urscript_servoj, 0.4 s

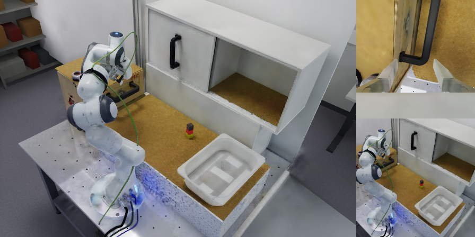R joints 11 -34 31 -123 23 101 72, 260 360 276, 6 18 -98, 16 -97 -17, 63. Camera -627 -897 1269, 58 50 -65, 68 -73 5
servoj([0.1851, -0.5923, 0.5324, -2.1434, 0.4033, 1.7653, 1.2653])
rq_move(54)

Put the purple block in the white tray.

servoj([0.1143, -0.6603, 0.3791, -2.2608, 0.3216, 1.7192, 1.1581])
rq_move(51)
